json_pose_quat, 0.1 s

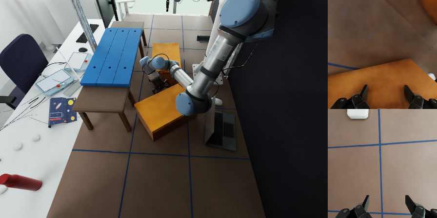R 393 -839 202, 3 9 -100, -5 -99 -9, 87. L 380 352 86, -50 32 -80, -80 -52 30, 88. Camera 378 1113 1013, 1 -56 -83, -100 -3 1
{"right": {"position": [0.393, -0.839, 0.202], "rotation": [0.044, -0.999, 0.027, -0.016], "gripper": 0.087}, "left": {"position": [0.380, 0.352, 0.086], "rotation": [0.007, -0.813, 0.490, 0.314], "gripper": 0.088}}

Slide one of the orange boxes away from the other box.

{"left": {"position": [0.360, 0.369, 0.083], "rotation": [-0.003, -0.794, 0.514, 0.326]}}
